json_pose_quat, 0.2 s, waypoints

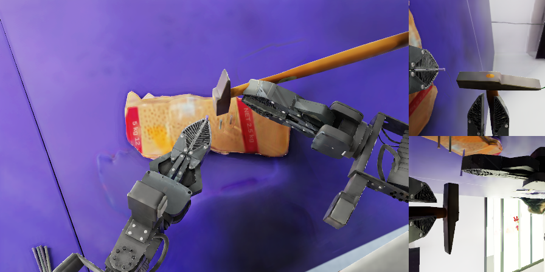R 392 -131 164, 77 64 0, 0 0 100, 21. L 399 -54 75, 63 -76 -12, -77 -64 1, 2. Camera 152 52 847, 29 -13 -95, -40 -92 0
{"right": {"position": [0.392, -0.131, 0.164], "rotation": [0.300, 0.299, 0.641, 0.640], "gripper": 0.021}, "left": {"position": [0.399, -0.054, 0.075], "rotation": [0.285, 0.680, -0.316, 0.598], "gripper": 0.002}}

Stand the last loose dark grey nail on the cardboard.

{"right": {"gripper": 0.000}, "left": {"position": [0.400, -0.057, 0.070], "rotation": [0.285, 0.676, -0.310, 0.604], "gripper": 0.000}}
